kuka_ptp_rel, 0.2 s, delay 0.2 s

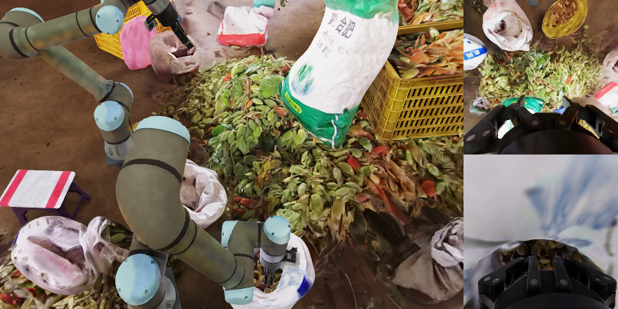R joints 66 -77 139 -154 -95 -172, 393 -409 293, -2 -10 -99, -53 -84 9, 28. L joints 72 -126 111 -104 -81 -15, 378 412 749, 49 1 -87, 0 100 1, 88. Camera 135 -687 1368, 24 60 -76, 93 -36 1

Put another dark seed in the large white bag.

R: PTP_REL {A1 1.06, A2 -7.69, A3 -1.94, A4 9.74, A5 -0.03, A6 1.09}
R: GRIP(34.5)
